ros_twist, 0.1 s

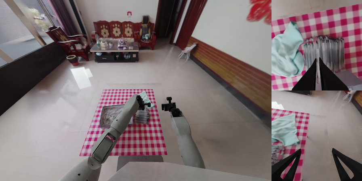R 587 -275 162, 77 -5 -64, 5 -99 13, 89. L 561 -25 94, -5 -34 -94, -99 13 0, 8. Base. Camera 155 58 880, 66 0 -75, 1 -100 0

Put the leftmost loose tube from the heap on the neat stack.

right_twist: {linear: {x: 0.000, y: 0.000, z: 0.000}, angular: {x: 0.00, y: 0.00, z: 0.00}}
right_gripper: {position: 0.089}
left_twist: {linear: {x: 0.012, y: 0.030, z: -0.001}, angular: {x: 0.02, y: -0.02, z: 0.02}}
left_gripper: {position: 0.002}
cmd_vel: {linear: {x: 0.000, y: 0.000}, angular: {z: 0.00}}
